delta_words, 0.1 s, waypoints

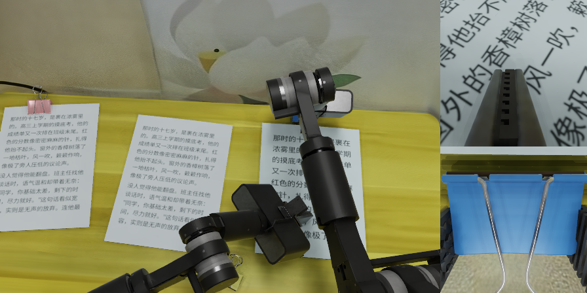R 181 916 668, 5 88 46, -100 1 8, 49. L 159 922 422, 69 63 36, 47 0 -88, 0. Camera 941, 0 85 53, 100 0 0

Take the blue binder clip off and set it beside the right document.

R left 5 up 13 away 2 tipaway 1 cw 1 tipleft 1 close 42 L left 1 down 2 near 1 tipleft 1
